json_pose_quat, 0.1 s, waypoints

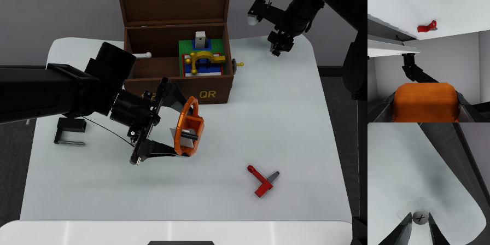R 516 -261 37, 8 15 -99, 84 -54 -1, 21. L 230 -19 158, -32 -88 -36, 93 -36 5, 72. Camera 5 2 691, 43 -2 -90, -5 -100 0
{"right": {"position": [0.516, -0.261, 0.037], "rotation": [0.047, -0.876, -0.475, -0.071], "gripper": 0.021}, "left": {"position": [0.230, -0.019, 0.158], "rotation": [0.336, 0.687, 0.457, -0.455], "gripper": 0.072}}

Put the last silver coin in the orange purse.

{"right": {"position": [0.478, -0.236, 0.084], "rotation": [0.093, -0.843, -0.516, -0.115], "gripper": 0.010}, "left": {"rotation": [0.334, 0.686, 0.459, -0.456], "gripper": 0.061}}
